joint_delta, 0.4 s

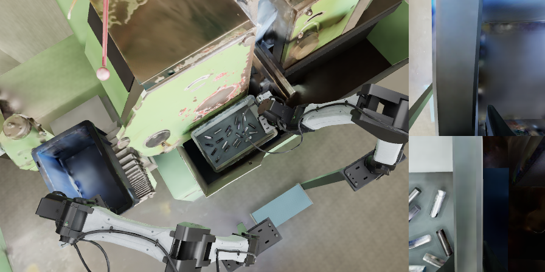R joints 35 112 50 2 13 30, 357 -49 254, 53 10 -84, 4 -100 -9, 12. L joints 44 118 120 -81 -6 -46, 298 567 468, 6 22 -97, 100 1 6, 15. Camera 126 230 1274, 27 -5 -96, -52 -85 -10

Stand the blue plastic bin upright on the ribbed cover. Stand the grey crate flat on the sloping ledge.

R503500498500509499534 L500505500497494504541
